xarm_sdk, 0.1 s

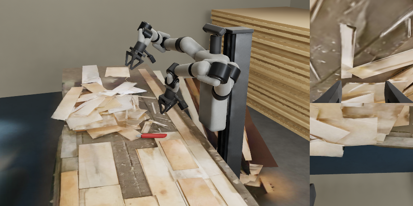R 403 -156 310, 55 2 -84, 1 100 3, 89. L 267 2 95, 20 -27 -94, 83 55 2, 38. Camera 919 1637 781, -32 -88 -34, -94 34 0
right.set_servo_cartesian([403.0, -155.5, 310.2, 178.0, 33.0, 178.5])
right.set_gripper_position(841)
left.set_servo_cartesian([267.5, 1.9, 94.8, 178.9, 19.5, 123.1])
left.set_gripper_position(355)

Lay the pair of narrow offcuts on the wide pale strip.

left.set_servo_cartesian([261.3, -3.8, 86.7, 179.6, 19.2, 122.0])
left.set_gripper_position(349)
